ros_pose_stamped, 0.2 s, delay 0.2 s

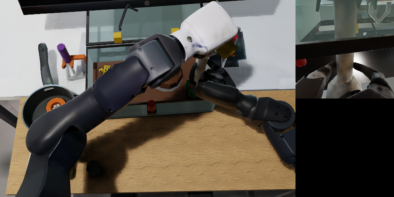R 558 -125 159, 97 24 4, -24 97 4, 26, tips 16 94 171, 16 137 186, 0 93 117, -19 97 120, -36 103 117. L 538 -149 283, 33 -33 -88, 43 -78 46, 37, tips -4 91 164, -3 147 176, 10 97 112, 24 100 112, 41 104 109. Camera 148 -4 874, 40 2 -91, -2 -100 -4
right_pose: {position: {x: 0.5583, y: -0.1251, z: 0.1592}, orientation: {x: -0.070, y: 0.690, z: 0.100, w: 0.714}}
right_gripper: {position: 0.0265}
right_thumb: {thumb_x: 0.0158, thumb_y: 0.0939, thumb_z: 0.1708}
right_index: {index_x: 0.0165, index_y: 0.1372, index_z: 0.1856}
right_middle: {middle_x: -0.0001, middle_y: 0.0926, middle_z: 0.1171}
right_ring: {ring_x: -0.0186, ring_y: 0.0971, ring_z: 0.1196}
right_little: {little_x: -0.0359, little_y: 0.1032, little_z: 0.1166}
left_pose: {position: {x: 0.5384, y: -0.1493, z: 0.2829}, orientation: {x: 0.936, y: 0.256, z: 0.121, w: 0.211}}
left_gripper: {position: 0.0369}
left_thumb: {thumb_x: -0.0036, thumb_y: 0.0914, thumb_z: 0.1643}
left_index: {index_x: -0.0029, index_y: 0.1466, index_z: 0.1761}
left_middle: {middle_x: 0.0097, middle_y: 0.0966, middle_z: 0.1125}
left_ring: {ring_x: 0.0244, ring_y: 0.1002, ring_z: 0.1121}
left_little: {little_x: 0.0412, little_y: 0.1039, little_z: 0.1086}

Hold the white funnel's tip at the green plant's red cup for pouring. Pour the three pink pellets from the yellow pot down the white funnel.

right_pose: {position: {x: 0.5584, y: -0.1251, z: 0.1591}, orientation: {x: -0.069, y: 0.690, z: 0.100, w: 0.714}}
right_gripper: {position: 0.0000}
right_thumb: {thumb_x: 0.0158, thumb_y: 0.0938, thumb_z: 0.1708}
right_index: {index_x: 0.0165, index_y: 0.1369, index_z: 0.1855}
right_middle: {middle_x: 0.0000, middle_y: 0.0926, middle_z: 0.1170}
left_pose: {position: {x: 0.5439, y: -0.1441, z: 0.2740}, orientation: {x: 0.918, y: 0.288, z: -0.012, w: 0.271}}
left_gripper: {position: 0.0000}
left_thumb: {thumb_x: -0.0036, thumb_y: 0.0912, thumb_z: 0.1643}
left_index: {index_x: -0.0030, index_y: 0.1471, index_z: 0.1762}
